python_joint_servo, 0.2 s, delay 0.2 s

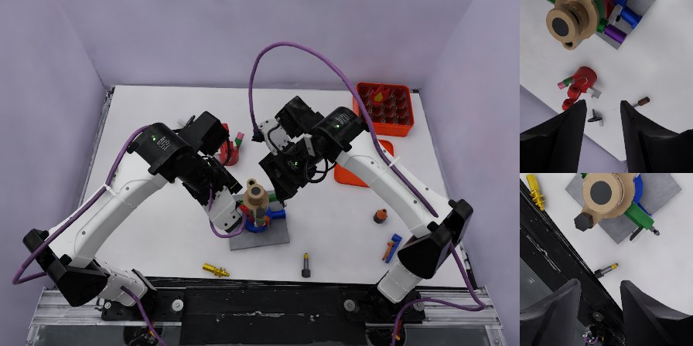R joints 43 95 104 -77 -14 -3, 213 -47 252, 10 42 -90, 77 -60 -20, 36. L joints -43 83 96 -85 12 96, 212 107 269, 9 -35 -93, -61 72 -33, 32. Camera -166 15 965, 51 0 -86, 0 -100 0
right.servo_j([0.749, 1.665, 1.815, -1.346, -0.249, -0.056])
right.gripper.move(0.036)
left.servo_j([-0.747, 1.443, 1.672, -1.481, 0.209, 1.680])
left.gripper.move(0.032)

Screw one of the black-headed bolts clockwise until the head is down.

right.servo_j([0.937, 1.586, 1.559, -1.030, -0.068, -0.093])
left.servo_j([-0.682, 1.360, 1.631, -1.395, 0.291, 1.540])
left.gripper.move(0.031)
